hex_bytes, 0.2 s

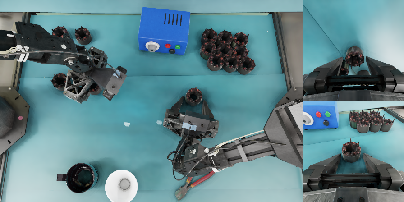R 129 663 187, 23 34 91, 97 -2 -24, 60. L -176 646 238, 2 100 0, -43 1 -90, 63. Camera 677, 0 96 28, 100 0 0

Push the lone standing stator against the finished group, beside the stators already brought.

7EE80179E7F17A57FB8EF8068047F9800800800000
